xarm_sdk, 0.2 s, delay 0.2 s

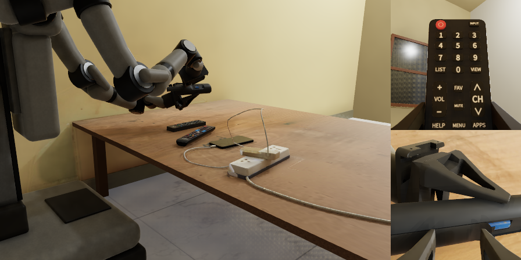R 553 0 194, 33 72 -61, 94 -19 28, 33. L 603 25 164, 71 -59 39, 3 58 81, 45. Camera -258 -1025 341, 62 75 -25, 77 -64 0
right.set_servo_cartesian([552.9, -0.1, 194.3, 155.3, -48.0, 97.3])
right.set_gripper_position(314)
left.set_servo_cartesian([602.7, 25.5, 163.9, 64.5, 25.6, 38.8])
left.set_gripper_position(422)

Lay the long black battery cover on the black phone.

right.set_servo_cartesian([525.7, -4.8, 193.3, 140.6, -33.5, 106.7])
right.set_gripper_position(321)
left.set_servo_cartesian([602.1, 33.4, 158.2, 64.9, 26.0, 39.8])
left.set_gripper_position(0)
